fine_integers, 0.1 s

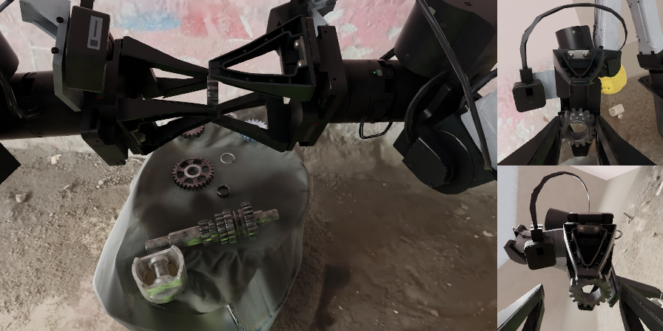R 238 -7 211, -9 99 5, 33 8 -94, 68. L 240 14 207, 3 -100 6, -94 -5 -33, 34. Camera -22 -17 408, 66 -3 -75, -2 -100 2
23827,-685,21059,-14886,-3245,-2045,6845,23997,1375,20741,10193,-13898,15167,3399

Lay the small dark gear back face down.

24292,-469,20581,-14955,-3146,-1953,6819,23994,1376,20759,10173,-13903,15188,0
